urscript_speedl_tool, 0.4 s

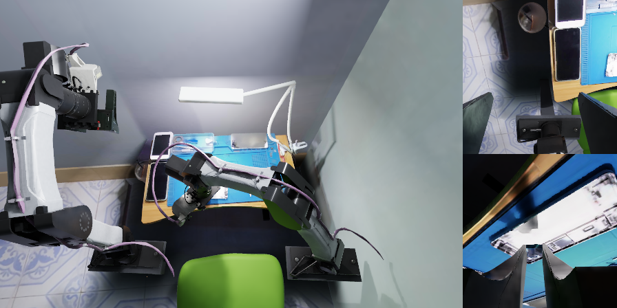R -61 806 314, -1 100 2, -78 -2 63, 15. L -349 538 392, 3 88 48, 100 -1 -4, 87. Camera 845, 1 87 50, 100 -1 0

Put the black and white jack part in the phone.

speedl(in_tool([0.001, 0.001, 0.011, -0.01, -0.01, 0.00]), a=5) # right
rq_move(254) # right
speedl(in_tool([0.000, 0.000, 0.000, 0.00, 0.00, 0.00]), a=5) # left
rq_move(0) # left
